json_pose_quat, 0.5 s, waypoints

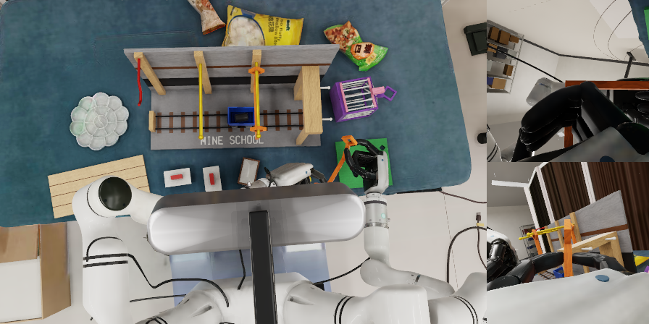R 351 -271 179, 66 70 26, 75 -61 -26, 9, tips 3 104 111, -13 116 144, -18 70 92, -34 75 80, -51 77 69. L 225 -188 184, -67 -70 -25, 74 -62 -25, 28, tips -1 97 118, 17 124 146, 20 69 88, 37 74 78, 53 78 69. Camera 193 3 1127, 15 -1 -99, -10 -100 0
{"right": {"position": [0.351, -0.271, 0.179], "rotation": [0.408, -0.586, -0.163, -0.681], "gripper": 0.009, "thumb": [0.003, 0.104, 0.111], "index": [-0.013, 0.116, 0.144], "middle": [-0.018, 0.070, 0.092], "ring": [-0.034, 0.075, 0.080], "little": [-0.051, 0.077, 0.069]}, "left": {"position": [0.225, -0.188, 0.184], "rotation": [0.166, 0.682, 0.402, -0.589], "gripper": 0.028, "thumb": [-0.001, 0.097, 0.118], "index": [0.017, 0.124, 0.146], "middle": [0.020, 0.069, 0.088], "ring": [0.037, 0.074, 0.078], "little": [0.053, 0.078, 0.069]}}

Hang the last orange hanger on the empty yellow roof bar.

{"right": {"position": [0.351, -0.270, 0.178], "gripper": 0.034, "thumb": [0.001, 0.100, 0.118], "index": [-0.013, 0.124, 0.147]}, "left": {"position": [0.226, -0.188, 0.183], "rotation": [0.167, 0.684, 0.401, -0.586], "gripper": 0.000, "thumb": [-0.003, 0.101, 0.111], "index": [0.016, 0.114, 0.143]}}
